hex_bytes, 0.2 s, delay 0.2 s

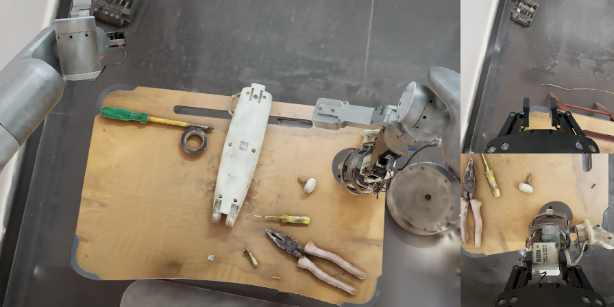R 247 1062 263, -12 99 -1, 32 5 95, 34. L -232 1073 496, -4 89 46, 99 0 10, 25. Camera 1222, 0 97 25, 100 0 0

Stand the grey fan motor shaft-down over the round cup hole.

87680C83C7EF71C82BFFF800800800800800800A38
